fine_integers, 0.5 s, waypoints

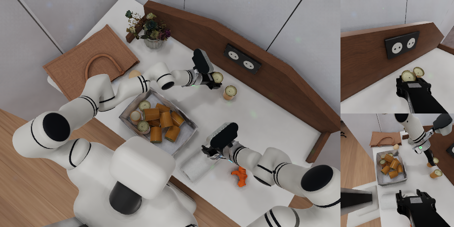R 287 -90 177, 12 44 -89, 97 -26 0, 60. L 547 45 92, 62 -37 -69, -52 -86 -1, 51. Camera 76 -66 1118, 22 17 -96, 59 -81 -1
28666,-8955,17691,-22277,-17096,-5314,6020,54651,4517,9187,26151,-7317,11177,5111

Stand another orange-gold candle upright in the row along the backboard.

28725,-8918,17774,-22246,-17124,-5342,6082,54883,4105,7453,26130,-7286,11131,3738
